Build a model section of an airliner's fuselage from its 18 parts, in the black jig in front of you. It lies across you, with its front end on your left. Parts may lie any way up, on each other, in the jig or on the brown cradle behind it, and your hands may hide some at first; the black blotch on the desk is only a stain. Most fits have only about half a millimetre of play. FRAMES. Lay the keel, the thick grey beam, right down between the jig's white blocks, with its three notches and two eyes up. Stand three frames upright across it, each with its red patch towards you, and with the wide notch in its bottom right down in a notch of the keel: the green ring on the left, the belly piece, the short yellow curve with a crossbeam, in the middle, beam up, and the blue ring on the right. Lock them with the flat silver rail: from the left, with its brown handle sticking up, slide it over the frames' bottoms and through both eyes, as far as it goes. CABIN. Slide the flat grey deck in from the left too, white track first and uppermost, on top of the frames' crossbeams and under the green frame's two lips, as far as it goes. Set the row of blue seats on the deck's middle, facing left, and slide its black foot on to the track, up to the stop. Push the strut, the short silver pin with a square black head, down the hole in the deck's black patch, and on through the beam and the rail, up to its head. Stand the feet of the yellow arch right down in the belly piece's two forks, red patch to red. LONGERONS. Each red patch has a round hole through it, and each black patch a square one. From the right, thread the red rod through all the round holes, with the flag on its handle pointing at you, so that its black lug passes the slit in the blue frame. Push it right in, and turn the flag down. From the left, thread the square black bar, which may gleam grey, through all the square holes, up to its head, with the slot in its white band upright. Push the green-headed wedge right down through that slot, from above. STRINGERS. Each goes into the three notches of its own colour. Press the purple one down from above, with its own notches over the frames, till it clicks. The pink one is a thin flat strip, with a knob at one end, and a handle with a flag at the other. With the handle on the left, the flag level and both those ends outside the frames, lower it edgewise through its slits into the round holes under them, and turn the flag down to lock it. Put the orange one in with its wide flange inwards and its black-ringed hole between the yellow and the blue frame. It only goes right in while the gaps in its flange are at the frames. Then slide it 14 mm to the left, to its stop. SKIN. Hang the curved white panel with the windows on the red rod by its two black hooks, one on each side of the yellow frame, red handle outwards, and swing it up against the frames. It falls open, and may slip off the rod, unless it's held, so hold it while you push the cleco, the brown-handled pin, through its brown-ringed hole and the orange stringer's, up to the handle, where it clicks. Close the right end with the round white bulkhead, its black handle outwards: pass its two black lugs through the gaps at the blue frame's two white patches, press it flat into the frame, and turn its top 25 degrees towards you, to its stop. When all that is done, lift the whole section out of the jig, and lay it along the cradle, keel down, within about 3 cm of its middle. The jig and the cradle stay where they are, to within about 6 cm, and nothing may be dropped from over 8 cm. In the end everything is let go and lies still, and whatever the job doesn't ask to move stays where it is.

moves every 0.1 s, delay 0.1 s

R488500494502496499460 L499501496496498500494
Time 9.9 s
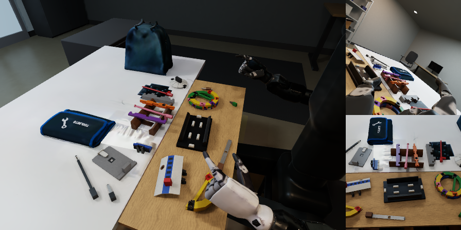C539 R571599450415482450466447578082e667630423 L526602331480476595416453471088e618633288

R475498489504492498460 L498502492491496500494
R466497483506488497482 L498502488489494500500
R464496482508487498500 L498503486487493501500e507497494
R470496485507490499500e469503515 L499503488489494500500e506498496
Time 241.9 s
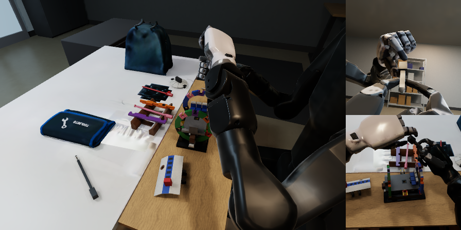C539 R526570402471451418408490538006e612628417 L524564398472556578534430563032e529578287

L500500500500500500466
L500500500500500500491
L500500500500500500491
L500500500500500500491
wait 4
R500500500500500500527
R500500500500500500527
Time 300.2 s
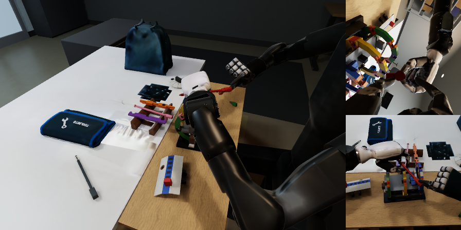C539 R547594402426518435518412455031e622597478 L525596395534577554481449584005e536599294

R512498513495504497500
R505498507492506496500
R500495505487509494500
R500495503485510493500e519526485
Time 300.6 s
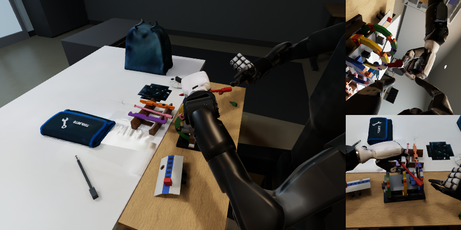C539 R550591407421514440510407465031e629599478 L525596395534577554481449584005e536599294

R501496501484510493500e519529481
R500496501483511493500
R500497501483510493500
R501495501484509494500
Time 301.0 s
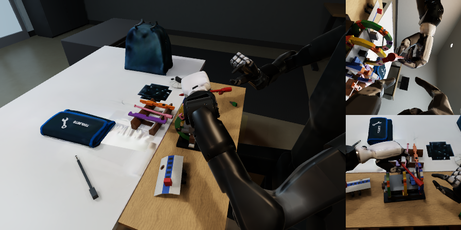C539 R549589408415510448500402481031e634607473 L525596395534577554481449584005e536599294

R500495501484510494500
R500494501483510493500e519535461
R500495500483510493500e519537454
R501495502483510494500
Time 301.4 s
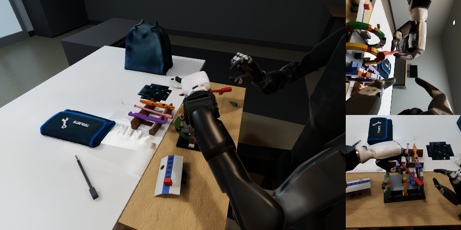C539 R548586409409508459490401502031e638616463 L525596395534577554481449584005e536599294

R501496501485509494500
R500496500488507496500e510523459
R500496499490505497500e510522457
R501499500493503498500
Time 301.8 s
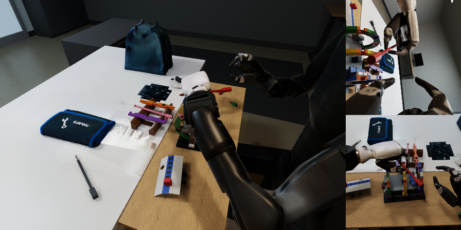C539 R547584409406508468485403520031e642625450 L525596395534577554481449584005e536599294

R502500500496501499500
hold
hold
hold
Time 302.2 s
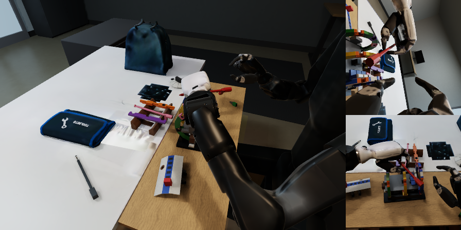C539 R548584409405508469484405525031e644628444 L525596395534577554481449584005e536599294

hold
L497496501500496499499
L493492501500492499499
L492487501500490498499
L491484501500488498499
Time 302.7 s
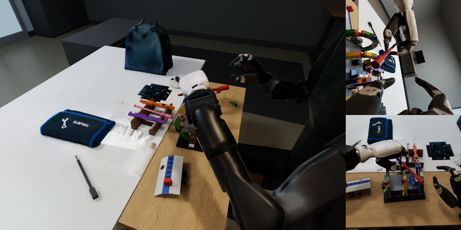C539 R548584409405508469484405525031e644628444 L523595396531576556472451582005e536599294

L489483501500487498499
L491484501500488498499
L493485501500490499499
L495487502500492500499
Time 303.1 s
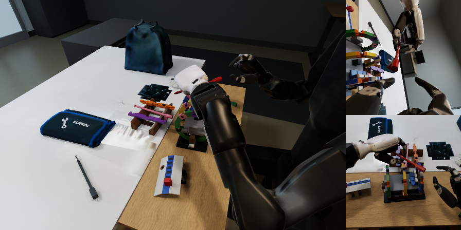C539 R548584409405508469484405525031e644628444 L518590396523576561455453576005e536598295

L498491502501496500499
L501495501
L502498500
L502499500
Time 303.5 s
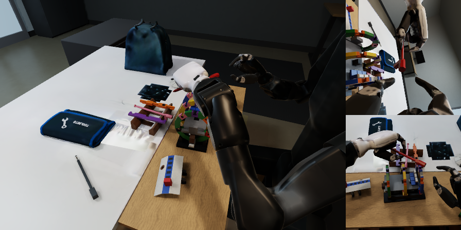C539 R548584409405508469484405525031e644628444 L516588396521576562452453574005e535597295

hold
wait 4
R488502497500499500500
R477503494500498501500
R479502495e484507482
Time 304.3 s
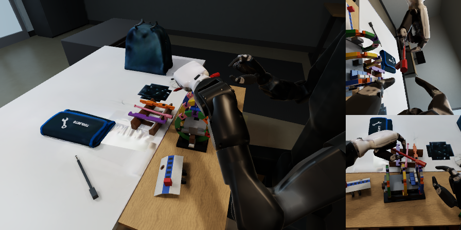C539 R544586408406509468483405525031e642629442 L517587396520576562452452574005e535597295

R482498495e487508475
R483499496
R483502495
R486500495e489505481
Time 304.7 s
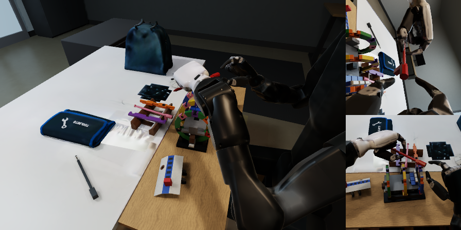C539 R539586406406508467484405525031e638630436 L517587396521576562452452574005e535597295

R489498495e491505479
R490499498
R491501498
R491501497
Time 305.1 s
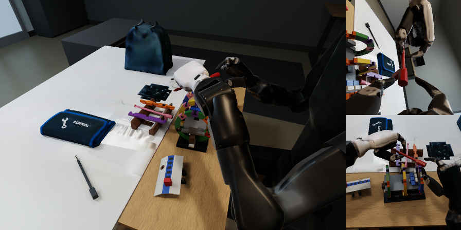C539 R535586405406507467484405525031e634632431 L517587396521576562453452574005e535597295

R491499497e493502487
R493498497e494502486
R495499499
R498500500
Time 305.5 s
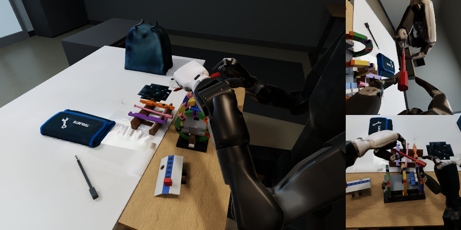C539 R533586404406507467484404525031e632632428 L517587396521576562453452574005e535597295

hold
hold
hold
R499500500500500500466
R499500500500500500466
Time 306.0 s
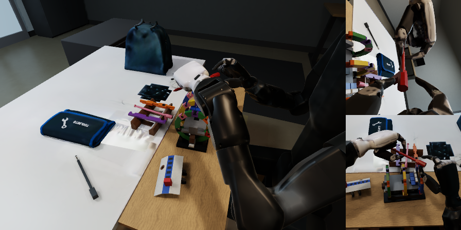C539 R533586404406507467484404525014e632632427 L517587396521576562453452574005e535597295

R500500500500500500491
R500500500500500500491
R500500500500500500491
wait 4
L500500500499500500527
L499500500500500500527
L500501500500500500517
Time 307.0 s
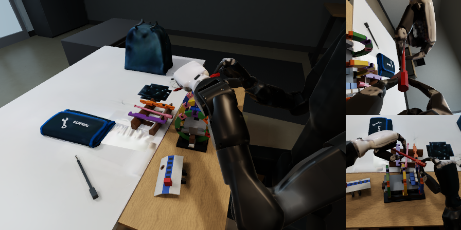C539 R532586404406507467484404525014e632632427 L517587396521576562452452574015e535597295

L500500500500500500505
hold
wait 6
L497491492
L494481484
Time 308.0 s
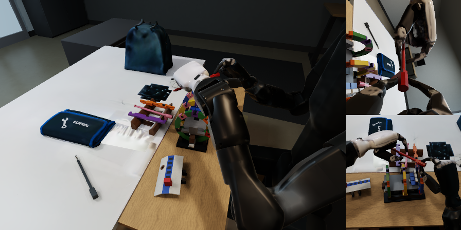C539 R532586404406507467484405525014e632632427 L517587396522575562452453574023e535597293

L493481471501496502500
L493486463502492503500
L497495470501494501500
L499507470501492501500e520515477
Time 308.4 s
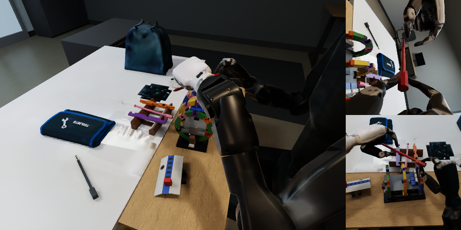C539 R532586404406507467484405525014e632632427 L515580385516574565449450570023e538596286

Re501501493 L501512466503489502500e529524475
Re501501493 L505517462504488500500
L505520461503487499500
L503520459503487500500
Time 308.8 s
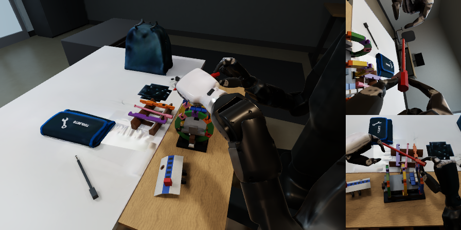C539 R532585404406507467485404525014e632632426 L516583374506571570442445561023e546602278

L504519460503487501500e546527476
R501500501500497498491 L504520460502487501500e550529482
R501498503499495496491 L507520462504488499500
R502496505499495496491 L507520462504488499500
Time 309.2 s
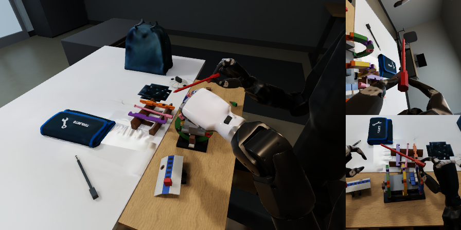C539 R532587404407510464480406526014e632632428 L516588358489567573434440545023e564611268

R503494508500494495491 L505520461504487500500
R503494508500492494491 L506520461503487500500e558524496
R503492509500492494491 L506520462503488499500e558525503
R502493510500492493491 L506519463505487499500
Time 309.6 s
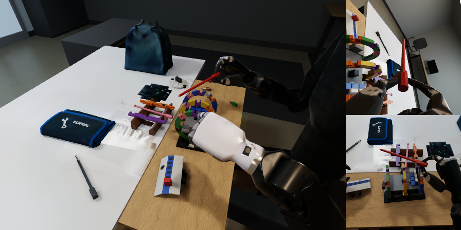C539 R533586405413518453468409525014e632631434 L517593343475563574429436530023e583618264

R502493511500492493491 L505518462505487500500
R502493511501492493491 L505519462504487500500
R502494511501492492491 L505520461503487499500e552509507
R502494511501492492491e494491520 L504520461504487499500e549509511
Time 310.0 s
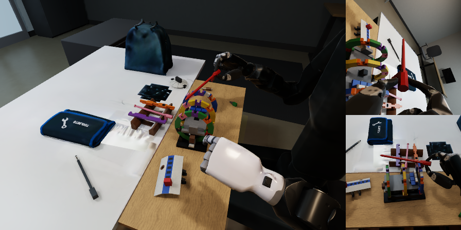C539 R535585408423527442453414522014e631627443 L518598329462557572428433515023e602622265

R502494511501493492491e494490519 L504519461505486500500
R502494511501493492491 L504519460504486500500
R502495511501492490491 L504519461504486499500
R501495512501493491491 L504517466503488499500
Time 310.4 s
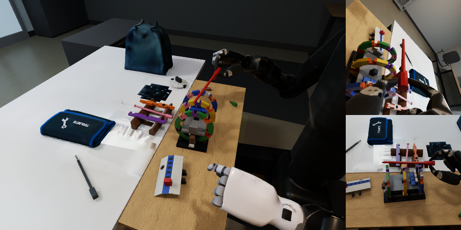C539 R536585411434536434441421517014e629624450 L519603317450552569428431500023e616624268

R502494513502493490491 L504516469503489500500
R502496514502491487491e489482524 L503514469503489501500
R501497517502491486491e487479525 L502511479502493499500
R500496518501492485491 L502507491501497499500
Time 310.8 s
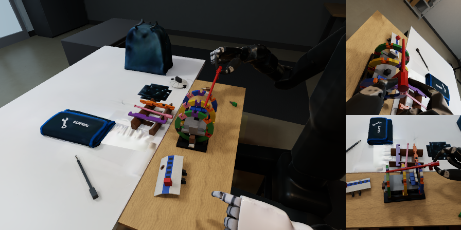C539 R538585415453548426424435506014e625616460 L520608304440549563429431486023e625624271

R500497517502493484491 L501502498
R500497517503494484491
R501498517502494484491
R501499517502494484491
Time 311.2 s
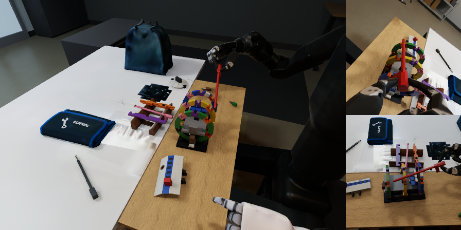C539 R539586419472556422412453498014e622609468 L521608304439549563429431486023e627624272

R500500517502495483491
R501501517502496482491
R501502516502497482491
R501502516501498482491
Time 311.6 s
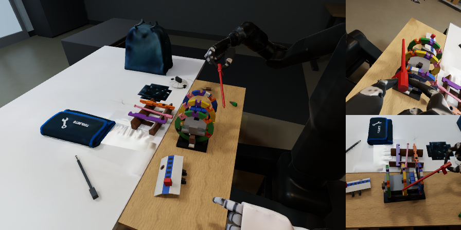C539 R541589426496562422402481490014e618596477 L521608304439549563429431485023e627624272

R501503516500499482491e502445532
R501507522503501481491
R501508524504502481491
R501507521502503482491
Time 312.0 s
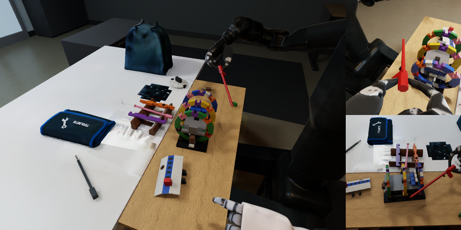C539 R542592429513559420401505487014e617583484 L521608304439549563429431485023e627624272

R501509521501504483491
R501510521500505483491
R501512520499507482491e496464507
R501513520499508482491e495466505
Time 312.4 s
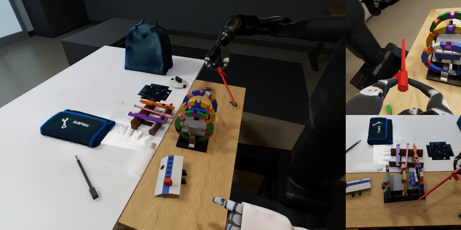C539 R544597435524552418405531491014e616570488 L521608304439549563429431485023e627624272

R501514522499509484491
R501514521498510486491
R503517520496512487491
R503520520495513487491
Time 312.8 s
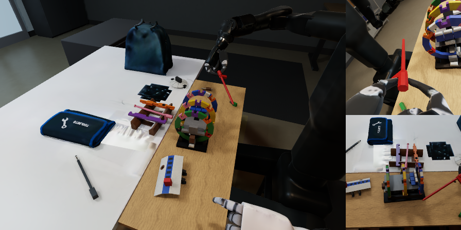C539 R545604442525541413414551500014e615562489 L521608304439549563429431485023e627624272

R504523520494515488491
R504525520494516489491
R506527520493516491491
R507528518493515493491
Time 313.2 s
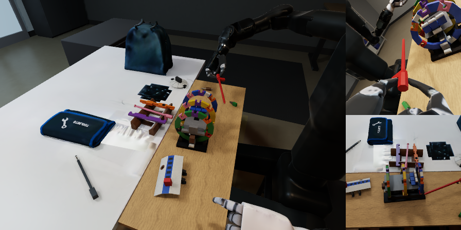C539 R546612449511529405425565511014e617562490 L521608304439549563429431485023e627624272

R507521512495510495491e507502502
R506517509496508497491e504498501
R503515510497508499491
R500512509497508500491
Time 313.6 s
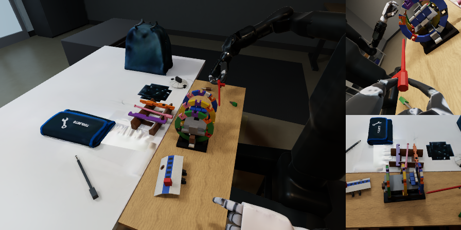C539 R548620453499521402430570516014e620564491 L521608304439549563429431485023e627624272

R502511506498505499491
R502509501499503499491e496496500
R499507499e492493499
R499507498
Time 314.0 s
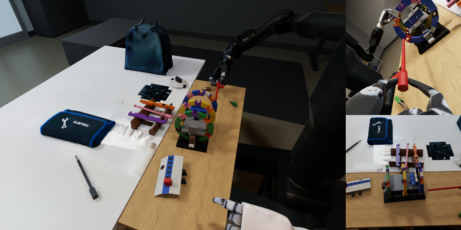C539 R550625454494519402433572518014e620565491 L521608304439549563429431485024e627624272

R495503497
R495503497
R497505496
R498503497e494496499
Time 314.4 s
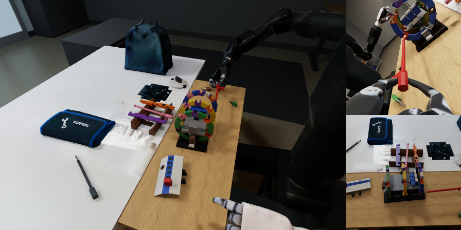C539 R548626453494520402432571519014e619564490 L521608304439549563429431485024e627624272

R499502499e494495499
hold
R495496500
R496496499
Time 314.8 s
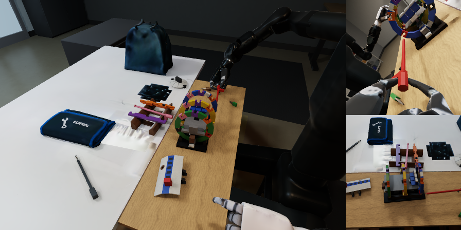C539 R549627453494520402433572519014e618564490 L521608304439549563429431485024e627624272

R496497499
R498498500
hold
hold
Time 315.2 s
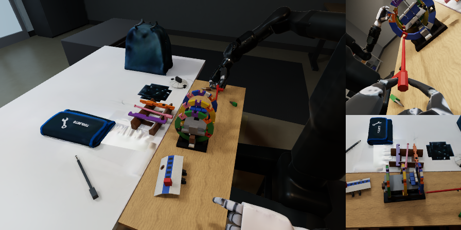C539 R549627453494520402432571519014e618564490 L521608304439549563429431485024e627624272

hold
R498499498499501499491
R497499496500501498491
R497499495500500497491
R498498493499500497491
R498499493e490490498
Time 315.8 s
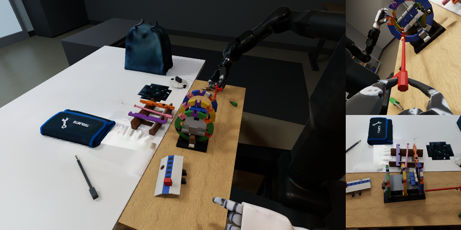C539 R547626452492519402434572520014e616563490 L521608304439549563429431485024e627624272

R500500494e490490498
R499500495
R498497495
R498498495
